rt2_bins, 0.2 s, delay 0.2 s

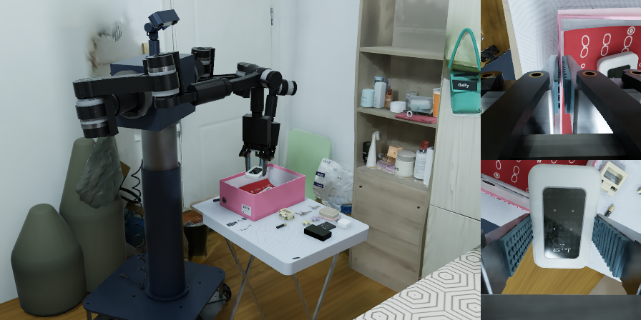R 404 -25 193, -1 1 -100, 100 -7 -1, 53. L 342 248 93, -7 -14 -99, 88 -47 0, 3. Camera 949 -1673 869, -32 88 -34, 94 34 0

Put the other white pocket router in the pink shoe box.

0 121 139 137 128 129 118 217 128 128 128 128 128 128 255
